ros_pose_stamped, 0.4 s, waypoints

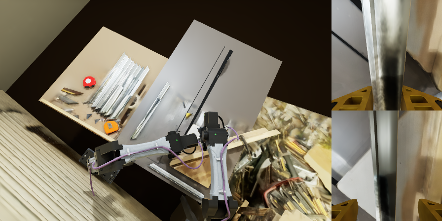R 414 -73 90, 10 -3 -99, -66 -75 -4, 56. L 283 45 63, -2 1 -100, -65 -76 0, 22. Camera 225 40 1017, 21 14 -97, 55 -83 0
right_pose: {position: {x: 0.4142, y: -0.0734, z: 0.0898}, orientation: {x: -0.935, y: 0.351, z: -0.052, w: 0.002}}
right_gripper: {position: 0.0564}
left_pose: {position: {x: 0.2828, y: 0.0450, z: 0.0628}, orientation: {x: -0.938, y: 0.346, z: 0.011, w: 0.002}}
left_gripper: {position: 0.0218}

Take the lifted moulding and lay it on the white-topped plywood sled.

right_pose: {position: {x: 0.4160, y: -0.0702, z: 0.0637}, orientation: {x: -0.936, y: 0.350, z: -0.039, w: -0.014}}
right_gripper: {position: 0.0563}
left_pose: {position: {x: 0.2826, y: 0.0452, z: 0.0625}, orientation: {x: -0.938, y: 0.346, z: 0.011, w: 0.001}}
left_gripper: {position: 0.0000}
